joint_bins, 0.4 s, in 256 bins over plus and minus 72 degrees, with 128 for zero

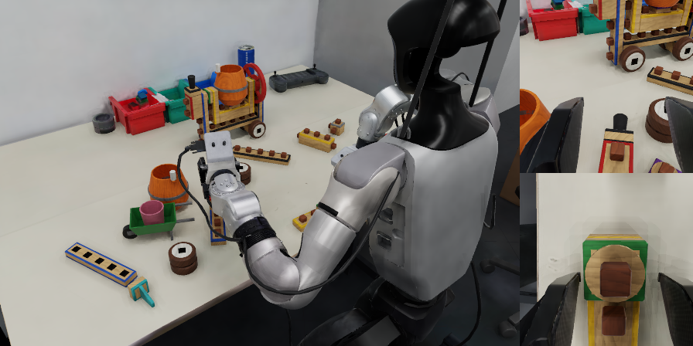R joints -77 -55 72 -39 55 73 23, 190 -65 29, -4 24 -97, 100 8 -2, 44. L joints -1 49 11 -22 -49 22 -15, 340 204 143, 90 -41 -13, -41 -91 1, 45. Camera -325 574 625, 67 -49 -57, -59 -81 0

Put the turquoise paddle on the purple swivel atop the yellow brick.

140 95 113 123 131 107 127 140 157 121 143 123 130 118 128 142
